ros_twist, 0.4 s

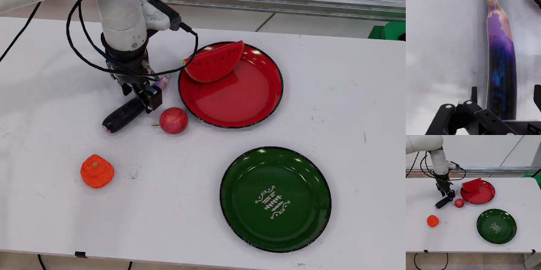R 529 227 36, -1 0 -100, -13 -99 0, 69. Camera 198 -174 813, 39 26 -88, 57 -82 0

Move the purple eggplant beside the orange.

twist: {linear: {x: 0.000, y: 0.000, z: -0.033}, angular: {x: 0.00, y: 0.00, z: 0.00}}
gripper: {position: 0.068}
